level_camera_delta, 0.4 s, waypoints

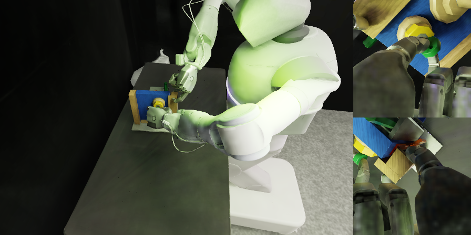R -12 612 749, -63 75 19, 21 -7 98, 41, tips -53 -65 201, -52 -117 200, -29 -73 101, -9 -76 96, 11 -84 87. L -89 658 696, -2 58 82, -99 9 -9, 5, tips -38 90 189, -41 105 191, -23 80 98, -2 81 92, 15 86 84. Camera 826, 0 72 70, 100 0 0

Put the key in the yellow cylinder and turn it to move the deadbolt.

R500499501500500500459t500500500i500500500 L500500504500500500495t500500500i500500500m500500500
